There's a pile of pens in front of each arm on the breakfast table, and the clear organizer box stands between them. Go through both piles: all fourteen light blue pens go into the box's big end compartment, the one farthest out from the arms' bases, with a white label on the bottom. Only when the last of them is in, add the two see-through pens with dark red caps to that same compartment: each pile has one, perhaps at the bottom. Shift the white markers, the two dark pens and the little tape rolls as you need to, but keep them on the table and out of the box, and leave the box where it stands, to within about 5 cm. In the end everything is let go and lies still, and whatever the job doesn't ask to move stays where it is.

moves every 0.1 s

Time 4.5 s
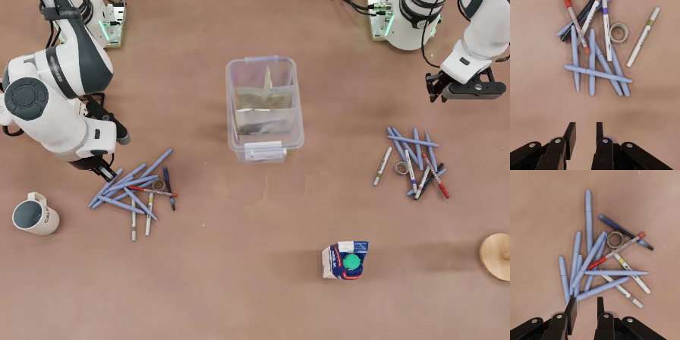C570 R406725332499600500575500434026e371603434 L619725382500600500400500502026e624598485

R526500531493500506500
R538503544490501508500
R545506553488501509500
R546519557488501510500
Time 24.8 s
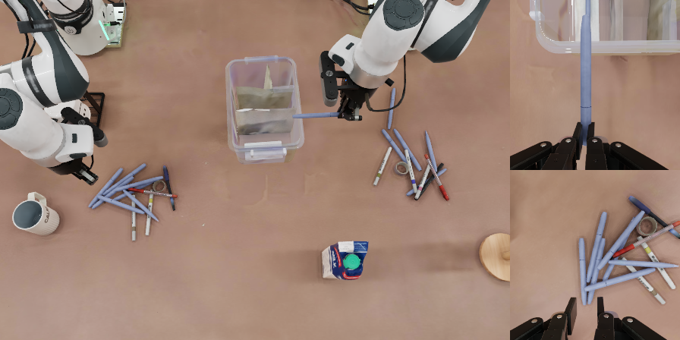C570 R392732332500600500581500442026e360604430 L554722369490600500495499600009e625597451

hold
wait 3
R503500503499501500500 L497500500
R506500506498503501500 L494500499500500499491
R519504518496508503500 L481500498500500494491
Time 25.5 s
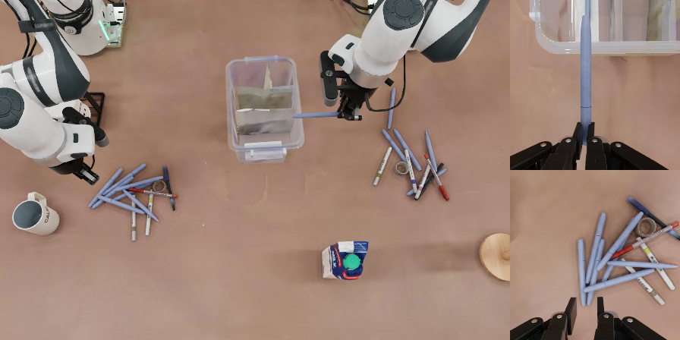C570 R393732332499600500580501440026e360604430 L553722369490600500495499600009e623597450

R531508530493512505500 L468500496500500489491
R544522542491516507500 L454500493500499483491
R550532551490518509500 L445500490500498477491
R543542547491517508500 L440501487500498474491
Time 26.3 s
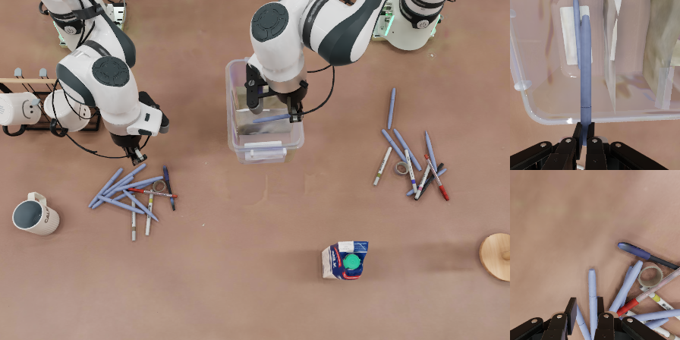C570 R412751351484598488563501423026e369606428 L525723370526596504498497600009e584609447

R503543497501502497500 L453501483497497474491
R505528497501502497500 L468509484497497478491
R507516496 L480517485497496481491
R508508496 L491526487497496487491
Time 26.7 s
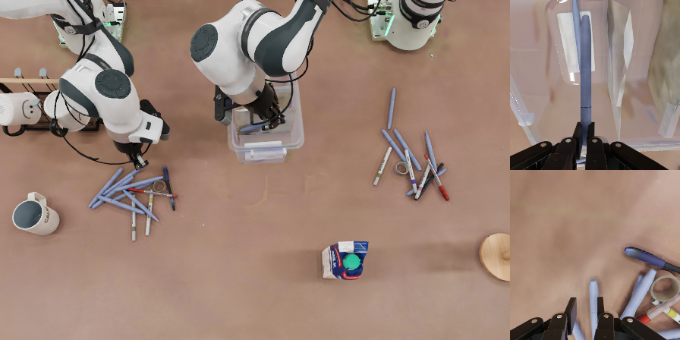C570 R411759352485598490562501422026e368609421 L515729368545589503499497600009e565624444

R507505496 L497530489497496492491
R506508497 L499525492496496495491
R505511497 L499518493496496497491
R503516498 L496506494496496499491
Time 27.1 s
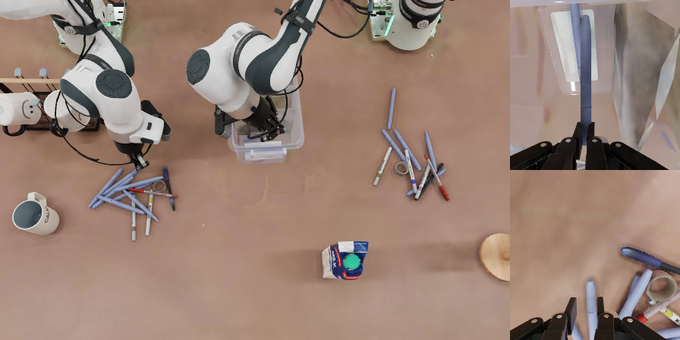C570 R412759351485598489562501422026e369610421 L516741367550587504498496600009e560632441

R502521497 L495497494496496499491
R502521497 L495491494495496499491
R503519497 L495489494495496499491
R504515498 L496489494495497499514
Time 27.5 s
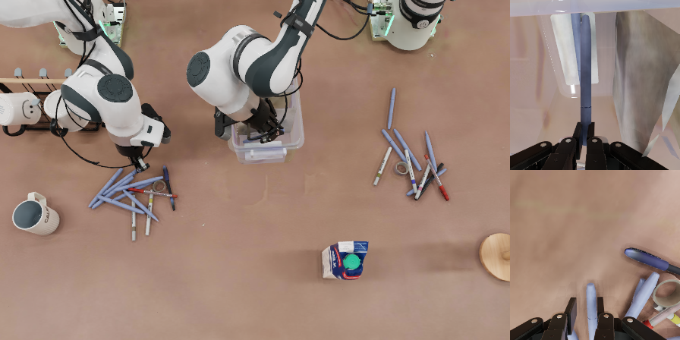C570 R411763351485598489562501422026e369612418 L516741367549587504497496600009e559632441

R505512498 L497490495496497499512
R505509498 L498491495496497499512
R504509498 L501492496497498498500
R504509498 L503488497
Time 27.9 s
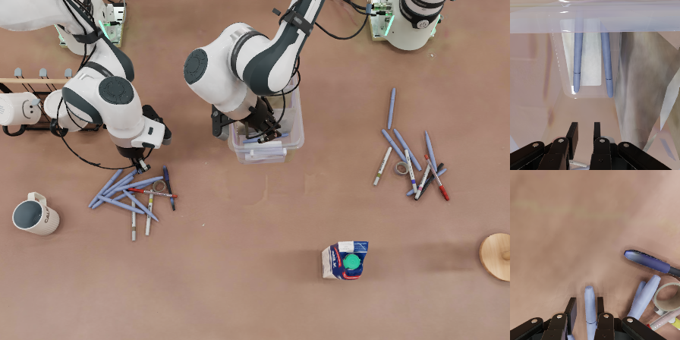C570 R411764351485598489562501422026e369613417 L514740366549587504494499600021e559632441

R503509498 L504484498
R503509499 L506466498
R504508499 L508449499
R504507499 L527447499
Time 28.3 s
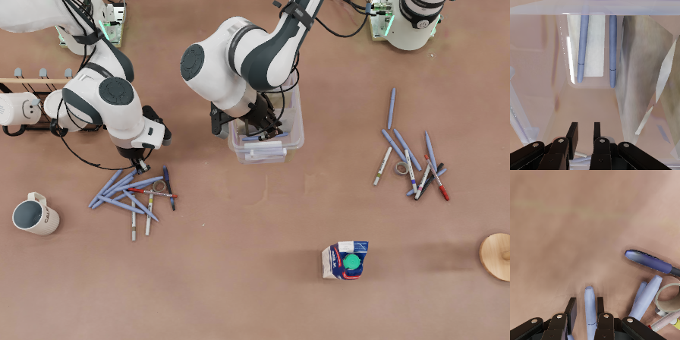C570 R411765350485598489562501422026e369613417 L515732365550587504493500600021e561630441

R504507499 L546451499500503500500
R504506498500500499474 L572469501500504503500
R503505499500500499474 L592485505502506506500
R502504499501500499474 L603498509503509510505
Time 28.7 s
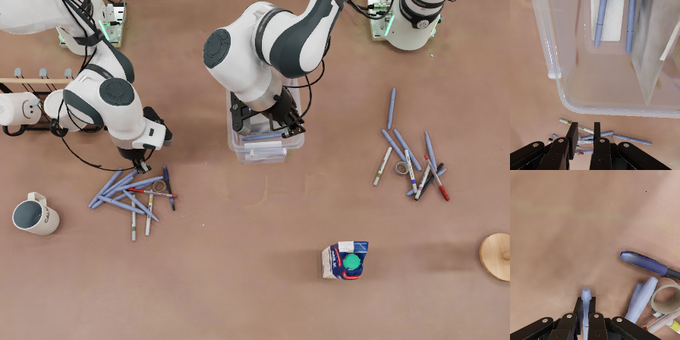C570 R412765350486598488562500422009e369613416 L531720359549587500492504600021e572618444

R500503502501500500491 L607504515504511513505
R500503502501500500492 L606506520504513516500
R500502502501500500492 L601506523505514518500
R500497502501500500492 L596506525505514519500
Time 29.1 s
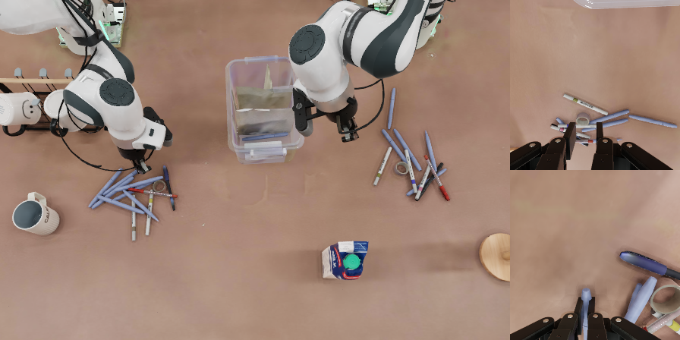C570 R412765350486598488562500422008e369613416 L564720356541591498498504600026e596603446

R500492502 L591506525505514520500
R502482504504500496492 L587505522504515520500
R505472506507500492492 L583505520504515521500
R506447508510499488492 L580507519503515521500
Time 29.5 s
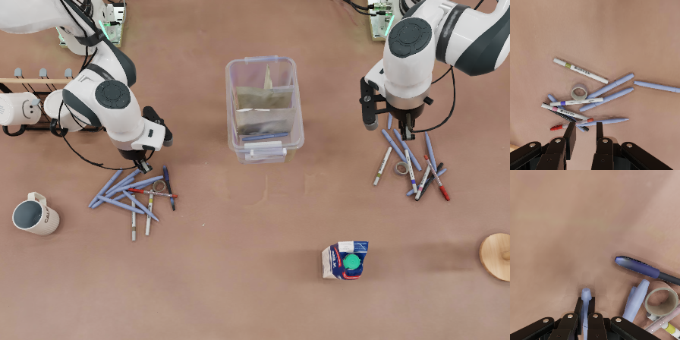C570 R415763350492599493561500421008e368612418 L596721356529596499505500600026e627598449

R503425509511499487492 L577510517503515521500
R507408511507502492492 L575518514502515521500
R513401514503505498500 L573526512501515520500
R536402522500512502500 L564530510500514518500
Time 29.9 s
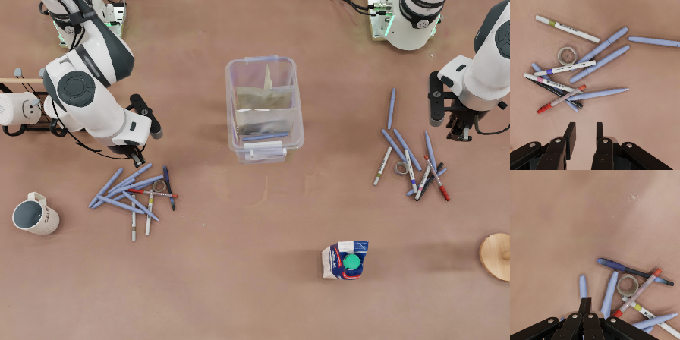C570 R421740349504600501557498418000e364605428 L626725357513599501512498599026e648600456

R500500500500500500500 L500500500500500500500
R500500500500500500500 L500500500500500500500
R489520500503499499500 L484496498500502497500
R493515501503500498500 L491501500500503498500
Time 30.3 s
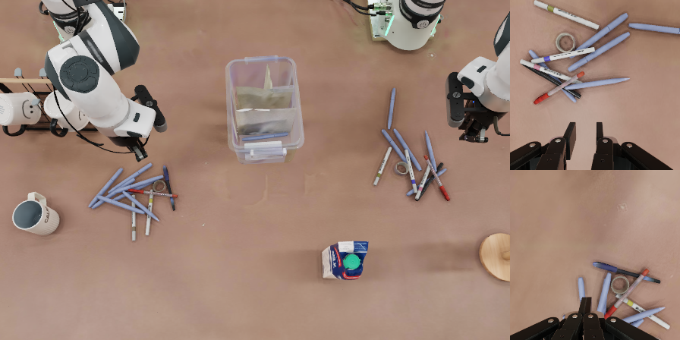C570 R423736349503600500554498416000e367603433 L631726357510599501511498599026e652601458

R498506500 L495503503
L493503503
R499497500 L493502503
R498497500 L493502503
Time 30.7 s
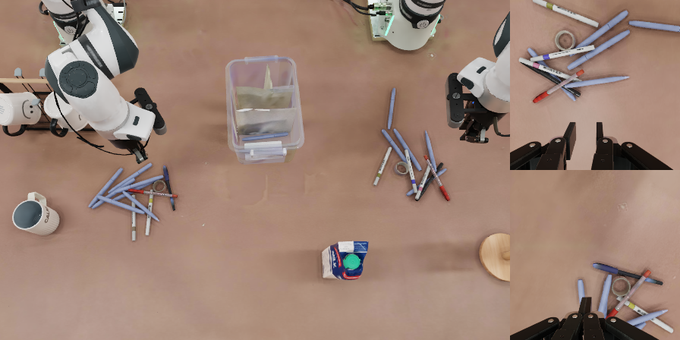C570 R423737349504600500554498416000e366604431 L632726357511599501511498599026e651601457

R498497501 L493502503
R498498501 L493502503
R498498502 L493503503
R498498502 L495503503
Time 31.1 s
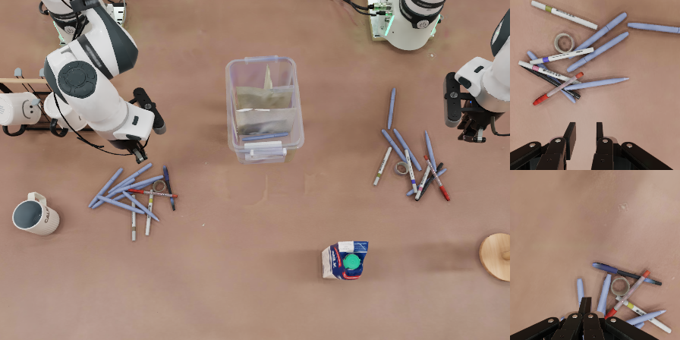C570 R423737349504600500555498417000e366604431 L630726357511599501512498599026e651601457

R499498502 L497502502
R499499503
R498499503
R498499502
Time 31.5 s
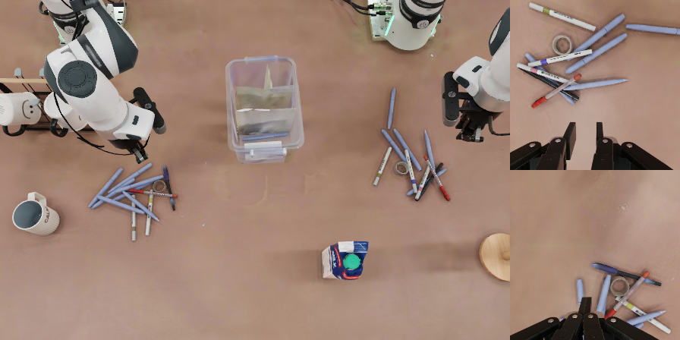C570 R423737349504600500556498417000e366604431 L630726358511599501513498599026e651601457

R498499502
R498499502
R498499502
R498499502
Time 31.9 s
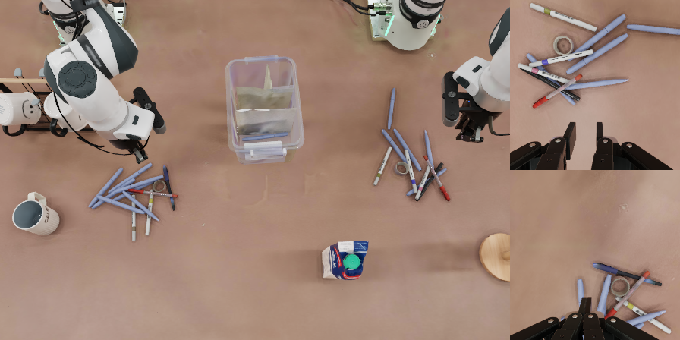C570 R423737349504600500556498417000e366604431 L630726357511599501513498599026e651601457

R498499502
R498499502
R499499501
hold
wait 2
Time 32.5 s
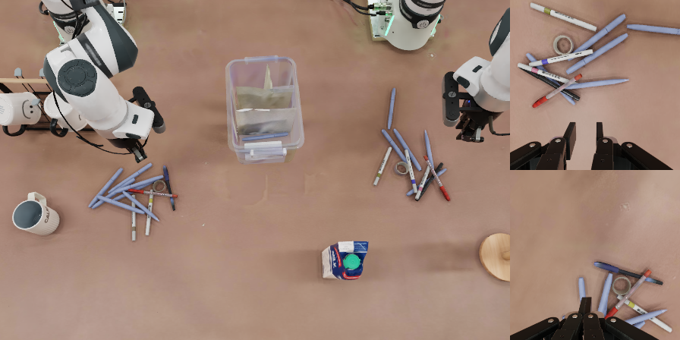C570 R422737349503600500556498417000e366603432 L630726357511599501513498599026e651601457

hold
hold
R496497498501500500526 L505503500500502502500
R492493495501499500526 L510507501500504503500
R474487483500498501526 L518514503501507507500
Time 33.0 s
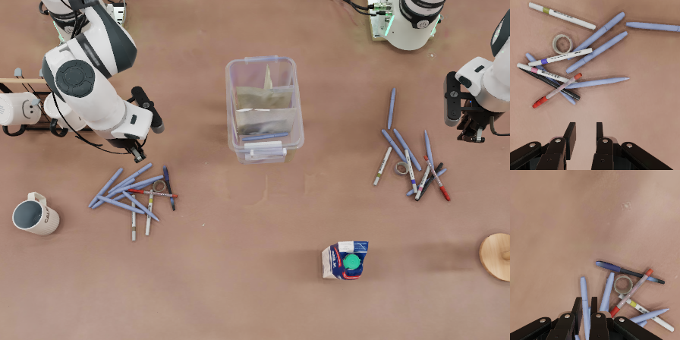C570 R421736349503600501556499417020e365603433 L632727357510600500515498599026e651601458

R458481471500496502513 L523520506501510510500
R442484460500495502500 L518518506501509510500
R434489453500494502500 L509513506501507509500
R442495458500495501500 L497506504500504507500
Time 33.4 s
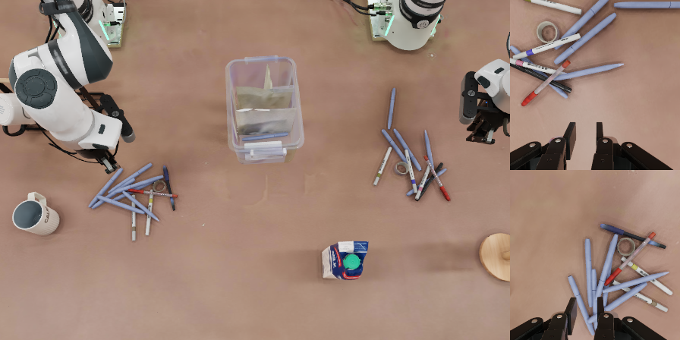C570 R403731340501600500559500419026e363602434 L640733359503600501523498597026e654602458

R454501464500495501500 L490501501499503505500
R476504476501496501500 L488499499499502504500
R492507484501497501500 L490499499500501503500
R501509488501497500500 L491499500
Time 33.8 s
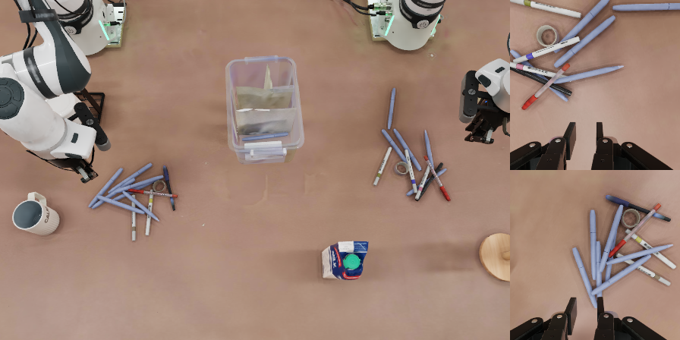C570 R393729335500600500560500420026e361603433 L639733359502600500524499597026e656602458

R504510489 L492499500
R504510490 L494499500
R504510490 L496499500
R504510490
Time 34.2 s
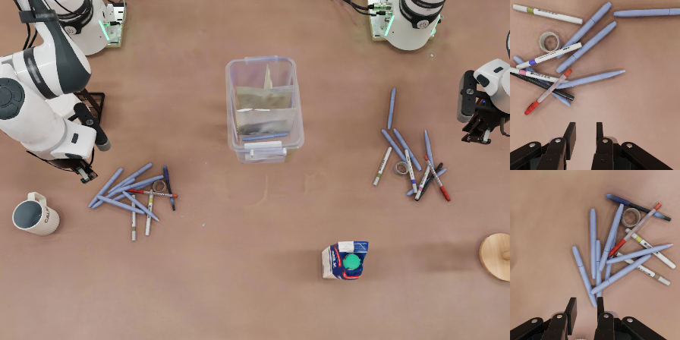C570 R393729334499600499561500421026e360603433 L637733359500600500525500597026e657603458

R504510491
R504509494 L502499501
R503507497 L502499500
R502504499 L503499499
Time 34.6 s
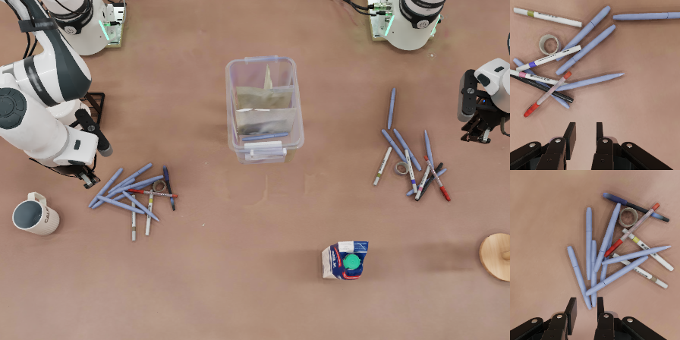C570 R394732332500600501563500422026e359605429 L637733359498600501525500597026e658604459

L503499499
R499497501 L503499499
R498497502 L503499498
R498497502 L502499498
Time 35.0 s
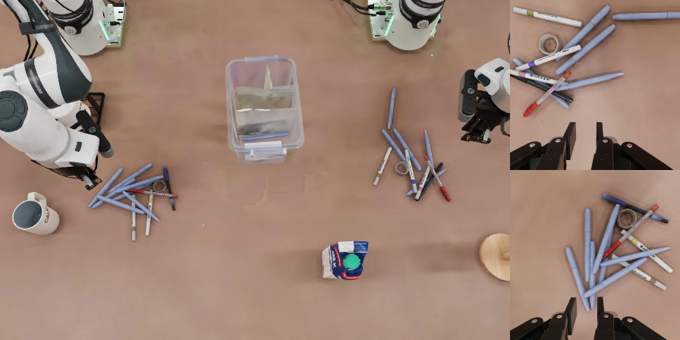C570 R395732331501600501563500422026e359605428 L637733359498600501525500597026e658604459

R497497502 L502499499
R497497502
R497497502
R497497502
R498497502
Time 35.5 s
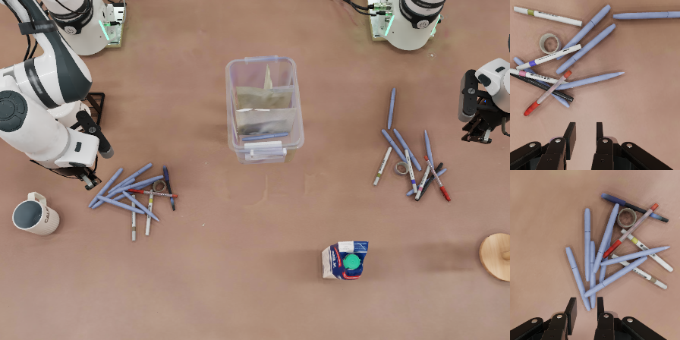C570 R395732331501600501562500422026e359605428 L637733359499600501525500597026e658604459

R498498502
R498498502
R499500503
R499501503 L502501500
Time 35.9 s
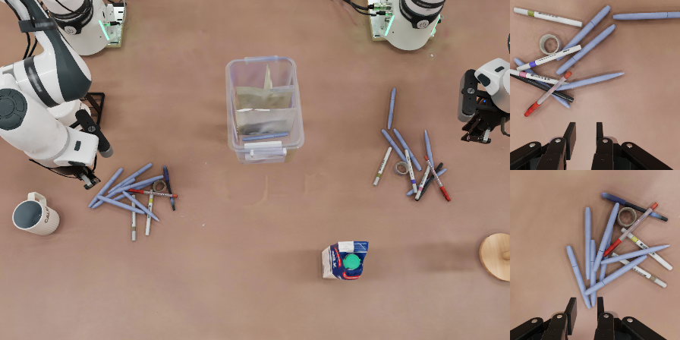C570 R394731332500600501562501422026e359605429 L637732359499600501525500597026e658604459

R499502503 L502501500
R500501501 L502501500
L502501500
L502501500
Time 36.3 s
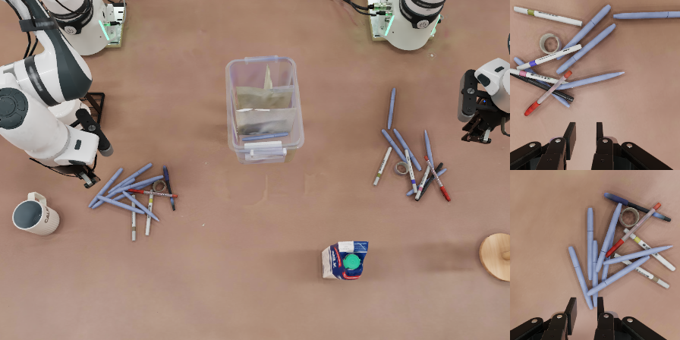C570 R394732332499600501562501422026e359604429 L637733359499600501525500597026e658604459

hold
R503500501499500501500
R505500503498500502500
R516500511494501507500
R525500519490501511500
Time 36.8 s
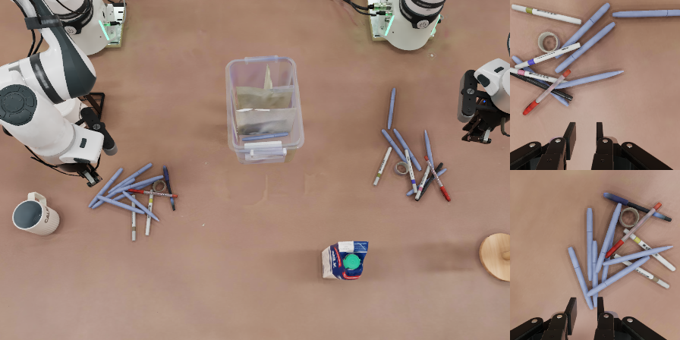C570 R396732333495600498561502421026e361604430 L637733359500600501525499597026e658603459

R535501528487501515500
R540502535485501517500
R541512537484502518500
R540522536484502518500
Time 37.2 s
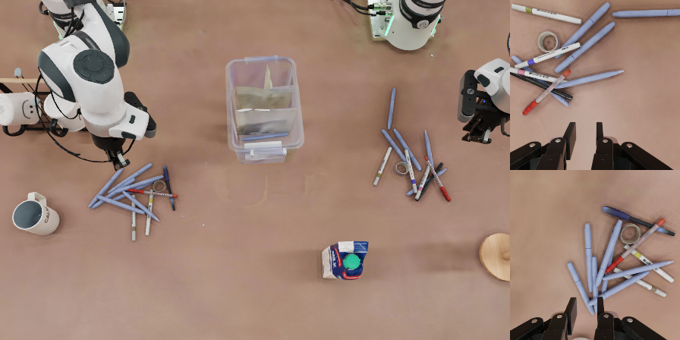C570 R409734343476596483560501420026e368603435 L637733359500600501525499597026e658603458

R535537531487502516500
R530548526490502514500
R522558514496501508500
R515566505500501504500
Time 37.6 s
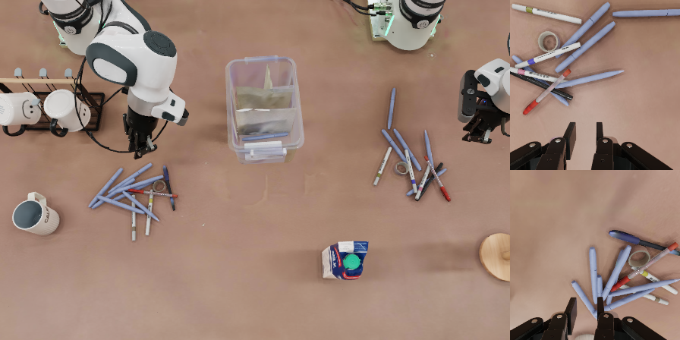C570 R416743353462588470559498419026e374605431 L637733359500600501525499597026e658603458

R508561497503501501500
R506552492504501500500
R508536492503501499500
R510523493
